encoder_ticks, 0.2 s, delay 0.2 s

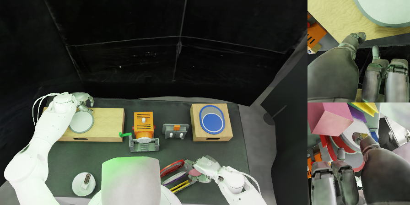R joints -55 -70 119 121 -117 -4 26, 269 -226 132, -1 47 -88, -92 -36 -18, 31, tips -49 -75 198, -46 -113 198, -26 -78 97, -6 -80 91, 13 -87 80. L joints 70 -45 18 57 -97 27 1, 590 298 125, -8 -26 -96, 97 20 -14, 26, tips -45 79 194, -44 113 194, -25 78 97, -4 81 92, 15 85 82. Camera 48 -43 1220, 48 0 -88, 4 -100 2
1418,1249,3400,3429,722,2003,2339,31,-49,-75,198,-46,-113,198,-26,-78,97,-6,-80,91,13,-87,80,2849,1538,2258,2693,940,2360,2056,26,-45,79,194,-44,113,194,-25,78,97,-4,81,92,15,85,82

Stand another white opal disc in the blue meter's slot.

1418,1249,3400,3429,722,2003,2339,33,-48,-75,198,-46,-113,197,-26,-78,97,-6,-80,91,13,-87,80,2877,1537,2237,2611,923,2410,2084,28,-45,79,194,-44,112,194,-25,78,97,-4,81,92,15,85,82
